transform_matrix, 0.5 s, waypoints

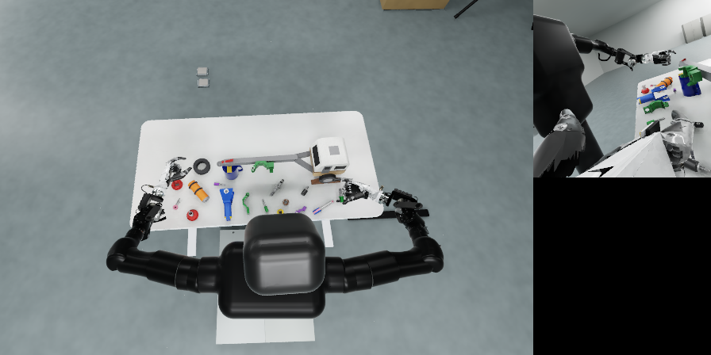R 314 -274 208, -18 98 7, 91 19 -36, 96, tips -15 88 202, -11 198 203, -29 117 165, -49 121 160, -70 124 156. L 452 358 167, 53 -85 2, 84 53 -9, 47, tips 19 96 206, 20 173 209, 30 114 157, 51 119 153, 72 125 149. Camera 2 26 1207, 35 -1 -94, 0 -100 1
right matrix: 0.370 0.912 -0.178 0.314 -0.002 0.193 0.981 -0.274 0.929 -0.363 0.073 0.208; gripper: 0.096; thumb: -0.015 0.088 0.202; index: -0.011 0.198 0.203; middle: -0.029 0.117 0.165; ring: -0.049 0.121 0.160; little: -0.070 0.124 0.156
left matrix: -0.061 0.844 0.532 0.452 -0.063 0.529 -0.846 0.358 -0.996 -0.085 0.021 0.167; gripper: 0.047; thumb: 0.019 0.096 0.206; index: 0.020 0.173 0.209; middle: 0.030 0.114 0.157; ring: 0.051 0.119 0.153; little: 0.072 0.125 0.149

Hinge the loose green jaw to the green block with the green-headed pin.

left matrix: -0.074 0.851 0.521 0.436 -0.004 0.522 -0.853 0.364 -0.997 -0.065 -0.035 0.162; gripper: 0.045
